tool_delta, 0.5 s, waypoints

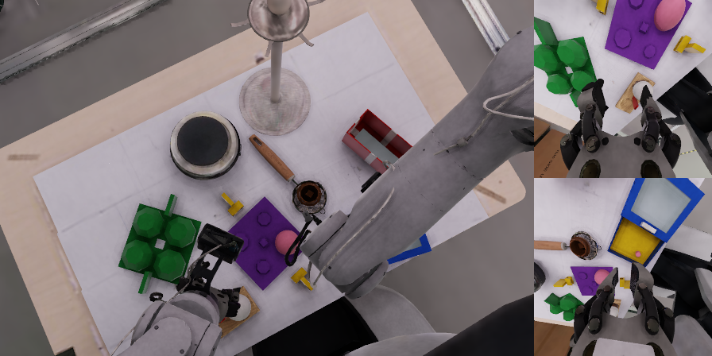R 140 926 57, 16 98 15, 70 0 -72, 20. L -87 932 -23, 12 95 27, 92 0 -40, 59. Camera 1024, 0 98 18, 100 0 0

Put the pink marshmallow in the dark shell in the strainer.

R487536530499498504499 L500500500500500500501
